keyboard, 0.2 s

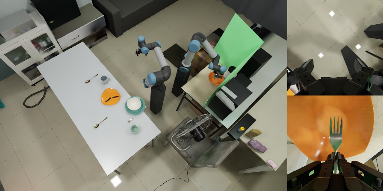R 930 1979 1329, 14 91 39, -94 -1 35, 6. L -30 1768 1454, 1 100 2, 100 -1 -1, 85. Camera 2086, 0 89 46, 100 1 0

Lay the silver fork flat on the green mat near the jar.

R> d3 f1 w5 k1 q1 x6
